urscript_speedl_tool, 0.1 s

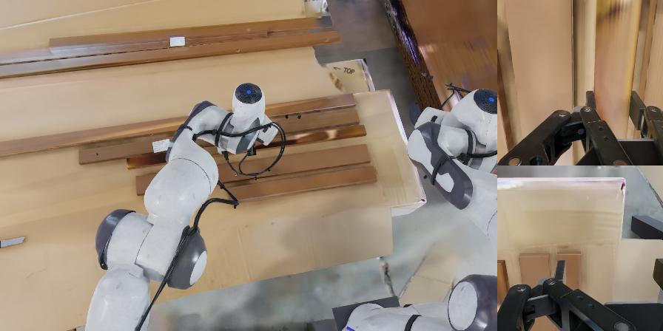R 492 1046 407, 0 100 0, 16 0 -99, 85. L 0 1206 530, 0 100 0, -16 0 99, 36. Camera 1260, 0 93 36, 100 0 0

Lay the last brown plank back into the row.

speedl(in_tool([0.000, 0.000, 0.000, 0.00, 0.00, 0.00]), a=5) # right
rq_move(8) # right
speedl(in_tool([0.000, -0.001, 0.053, 0.00, 0.00, 0.00]), a=5) # left
rq_move(255) # left
